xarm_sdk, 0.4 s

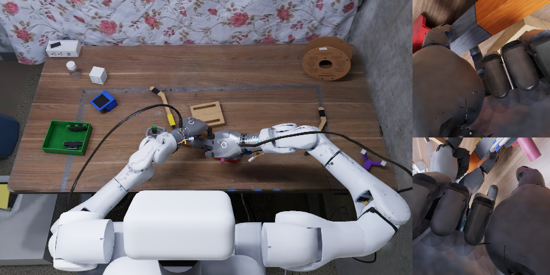R 405 -79 138, 42 11 -90, -20 -96 -21, 35, tips -56 -140 236, -52 -184 235, -23 -145 131, -4 -146 130, 13 -153 123. L 493 -35 47, -5 -25 -97, 98 -19 0, 26, tips -59 155 217, -60 191 217, -29 158 121, -10 158 117, 5 162 110. Camera -166 -42 1252, 50 1 -87, 1 -100 0
right.set_servo_cartesian([404.9, -79.1, 137.9, -166.8, -22.6, -17.0])
right.set_gripper_position(316)
right.move_thumb(-55.5, -140.3, 235.6)
right.move_index(-52.3, -184.2, 235.3)
right.move_middle(-23.5, -145.0, 131.4)
right.move_ring(-3.5, -146.0, 130.1)
right.move_little(12.9, -153.1, 123.2)
left.set_servo_cartesian([493.4, -34.8, 47.0, -179.9, 14.8, 79.2])
left.set_gripper_position(238)
left.move_thumb(-59.1, 154.6, 217.3)
left.move_index(-60.5, 191.5, 216.9)
left.move_middle(-28.5, 157.9, 121.0)
left.move_ring(-10.3, 158.2, 117.2)
left.move_little(4.6, 162.3, 110.1)

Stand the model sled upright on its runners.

right.set_servo_cartesian([390.3, -59.8, 160.9, -151.9, -31.4, -21.9])
right.set_gripper_position(390)
right.move_thumb(-56.5, -138.2, 236.0)
right.move_index(-53.3, -186.5, 235.8)
right.move_little(12.9, -153.2, 123.1)
left.set_servo_cartesian([494.1, -34.8, 49.4, -180.1, 14.9, 79.2])
left.set_gripper_position(0)
